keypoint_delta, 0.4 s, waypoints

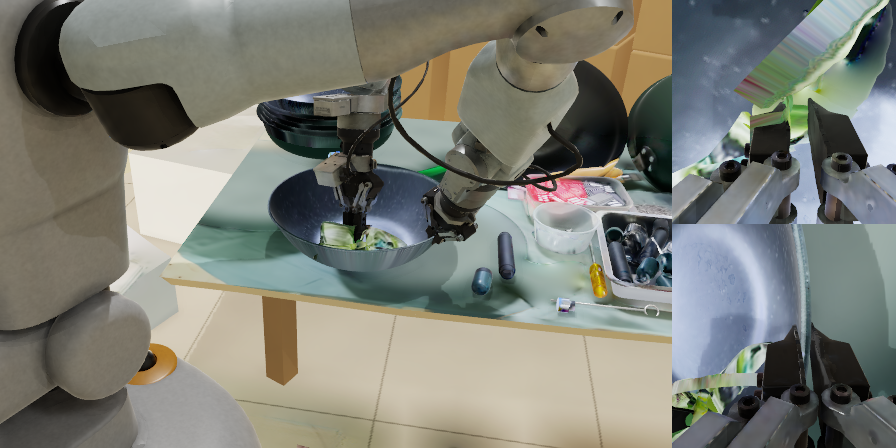R 161 601 998, -13 81 57, 64 51 -57, 5. L 33 619 1015, -3 95 -32, -74 20 65, 10. Camera 674, 0 50 87, 100 -1 0

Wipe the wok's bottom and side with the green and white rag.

R501501499504502497497497503 L478499500482498512468507524
